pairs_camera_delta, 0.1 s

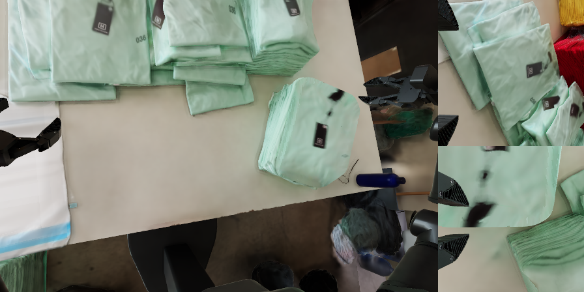R 511 -189 723, -46 -23 86, 32 -94 -9, 38. L -444 -89 506, 7 -67 74, 90 37 24, 105. Camera 758, 34 -15 -93

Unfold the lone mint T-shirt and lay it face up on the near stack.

R: position x=+0 y=+5 z=-8 rotation rx=+0.3 ry=+0.2 rz=-0.3 grip=+1
